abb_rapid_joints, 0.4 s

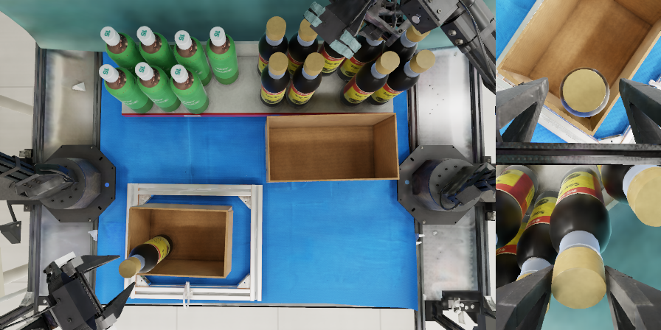R joints -45 12 -24 0 101 -92, 293 -175 306, 2 1 -100, 69 73 2, 35. L joints -65 -19 24 36 89 -99, -168 253 270, 31 -50 -81, -84 -54 1, 53. Camera 3 2 870, 6 2 -100, 0 -100 -2
T_ROB_R: MoveAbsJ [-44.7,11.9,-24.3,-0.3,101.5,-91.6], vmax, fine, tool0;
T_ROB_R: g_MoveTo 35.1;
T_ROB_L: MoveAbsJ [-64.8,-19.4,24.4,35.7,89.0,-98.7], vmax, fine, tool0;
T_ROB_L: g_MoveTo 53.2;

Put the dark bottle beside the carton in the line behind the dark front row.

T_ROB_R: MoveAbsJ [-45.3,13.0,-23.1,0.1,100.3,-92.4], vmax, fine, tool0;
T_ROB_R: g_MoveTo 0.0;
T_ROB_L: g_MoveTo 54.0;
